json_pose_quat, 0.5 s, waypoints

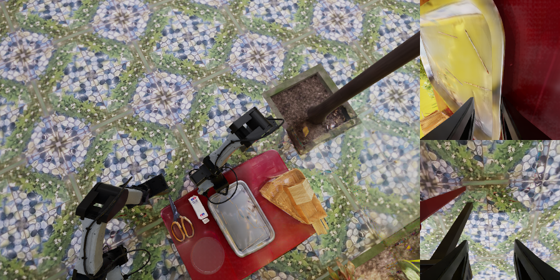R 190 -484 116, -1 1 -100, -4 -100 -1, 49. L 176 17 24, 69 3 -72, -72 -2 -69, 30. Camera 141 -37 1116, -19 10 -98, 47 88 0
{"right": {"position": [0.190, -0.484, 0.116], "rotation": [0.004, -1.000, 0.020, 0.005], "gripper": 0.049}, "left": {"position": [0.176, 0.017, 0.024], "rotation": [0.271, -0.668, 0.644, -0.255], "gripper": 0.030}}

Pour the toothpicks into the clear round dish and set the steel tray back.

{"right": {"rotation": [0.003, -1.000, 0.020, 0.005]}, "left": {"position": [0.189, 0.023, 0.016], "rotation": [0.282, -0.663, 0.646, -0.252], "gripper": 0.000}}
